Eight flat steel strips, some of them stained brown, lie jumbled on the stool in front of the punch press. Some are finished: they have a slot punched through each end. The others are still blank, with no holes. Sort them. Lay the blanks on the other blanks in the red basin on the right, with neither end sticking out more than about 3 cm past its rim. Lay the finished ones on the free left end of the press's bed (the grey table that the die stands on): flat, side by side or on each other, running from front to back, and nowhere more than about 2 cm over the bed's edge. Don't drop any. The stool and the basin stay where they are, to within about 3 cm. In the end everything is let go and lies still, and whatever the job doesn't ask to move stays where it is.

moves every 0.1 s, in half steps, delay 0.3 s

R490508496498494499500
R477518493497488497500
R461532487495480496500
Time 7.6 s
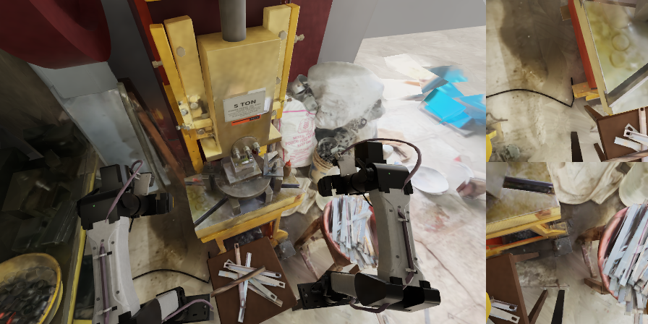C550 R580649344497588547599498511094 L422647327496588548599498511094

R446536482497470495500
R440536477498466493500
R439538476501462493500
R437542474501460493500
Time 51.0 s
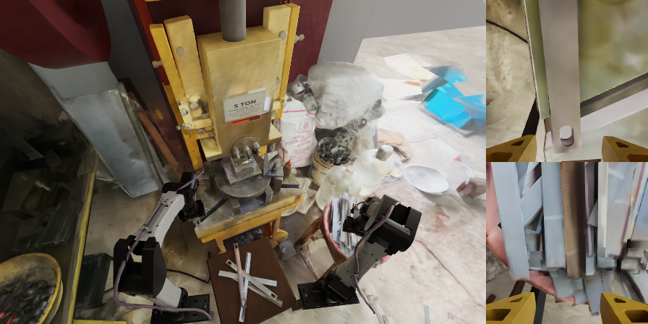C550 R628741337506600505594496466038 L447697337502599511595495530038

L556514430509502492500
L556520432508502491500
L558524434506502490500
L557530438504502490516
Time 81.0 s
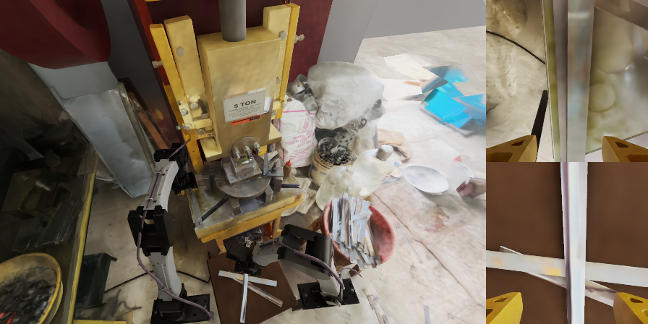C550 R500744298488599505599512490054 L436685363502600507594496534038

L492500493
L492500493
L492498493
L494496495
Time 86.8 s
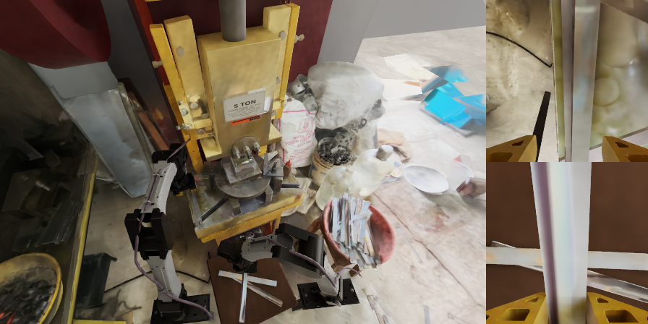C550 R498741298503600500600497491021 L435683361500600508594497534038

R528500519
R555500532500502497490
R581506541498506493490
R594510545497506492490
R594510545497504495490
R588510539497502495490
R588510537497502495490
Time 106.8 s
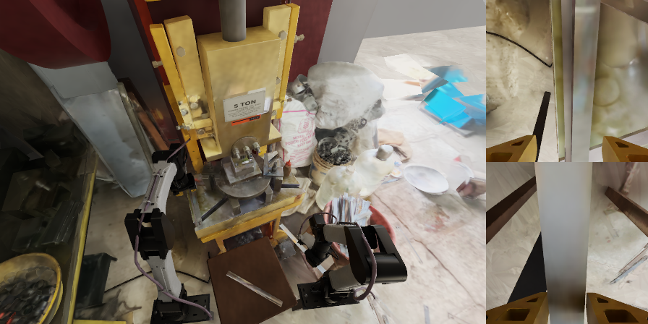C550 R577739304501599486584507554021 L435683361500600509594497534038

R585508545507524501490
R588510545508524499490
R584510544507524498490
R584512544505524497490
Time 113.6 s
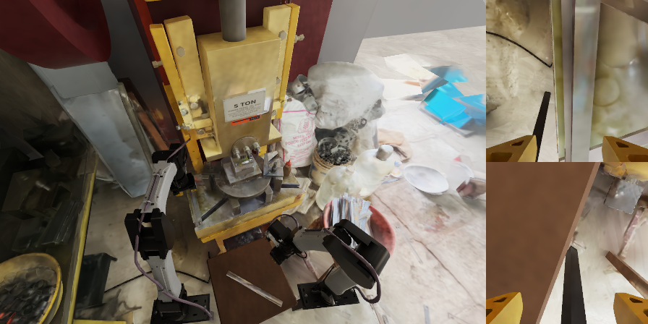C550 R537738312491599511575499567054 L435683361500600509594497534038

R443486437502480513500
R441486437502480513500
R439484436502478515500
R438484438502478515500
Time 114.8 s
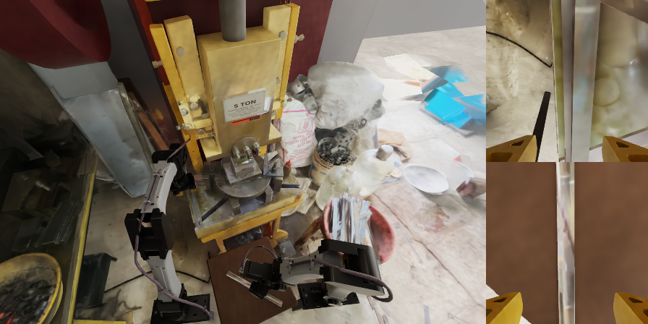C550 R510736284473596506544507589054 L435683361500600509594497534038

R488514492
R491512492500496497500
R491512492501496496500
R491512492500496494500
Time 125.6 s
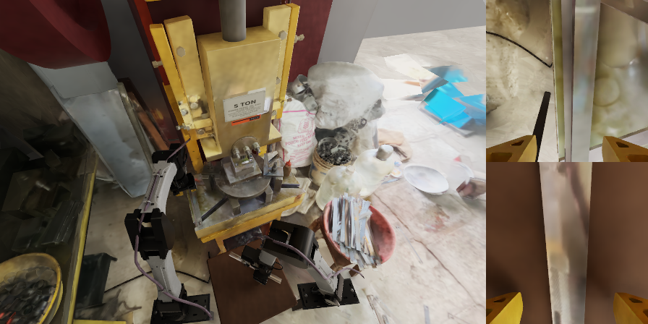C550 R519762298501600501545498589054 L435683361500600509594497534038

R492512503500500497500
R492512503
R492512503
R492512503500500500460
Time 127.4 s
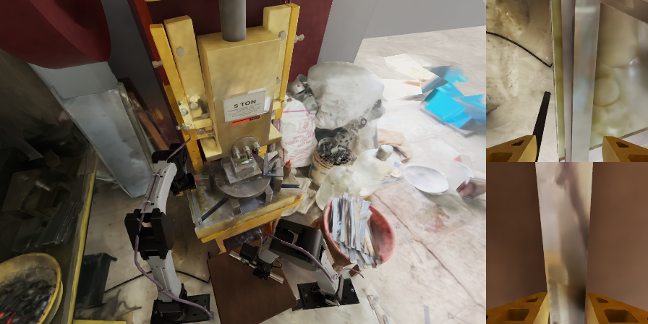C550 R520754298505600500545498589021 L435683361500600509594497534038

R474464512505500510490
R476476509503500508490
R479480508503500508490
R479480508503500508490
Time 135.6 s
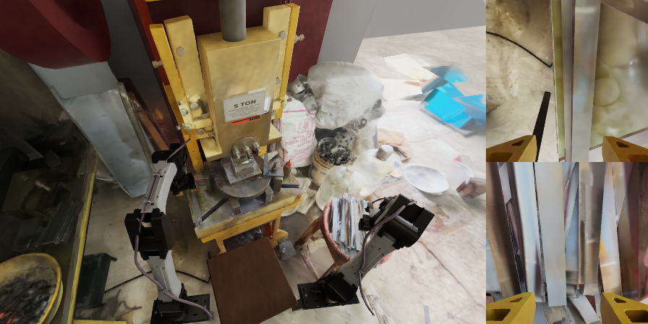C550 R648742339503600501595498470038 L435683361500600509594497535038

hold
hold
hold
hold
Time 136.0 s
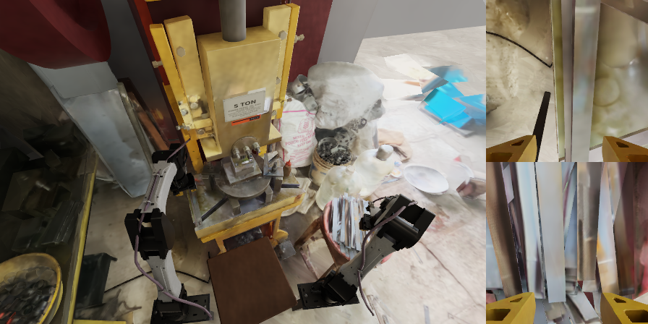C550 R648740339504600502595497470038 L435683361500600509594497535038

hold
hold
hold
hold
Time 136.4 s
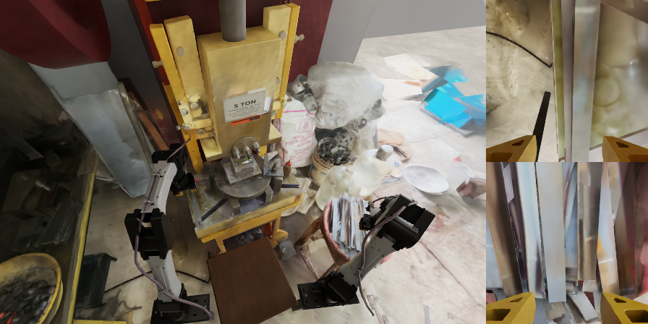C550 R648740339504600502595497470038 L435683361500600509594497535038

hold
hold
hold
hold
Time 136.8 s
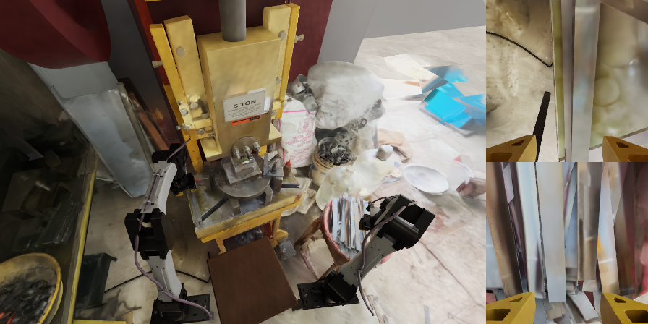C550 R648740339504600502595497470038 L435683361500600509594497535038

hold
hold
hold
hold
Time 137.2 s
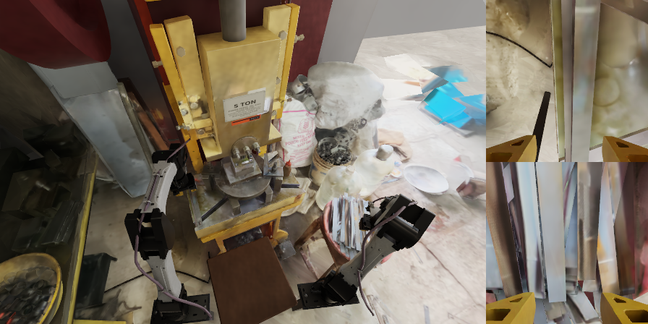C550 R648740339504600502595497470038 L435683361500600509594497535038

done
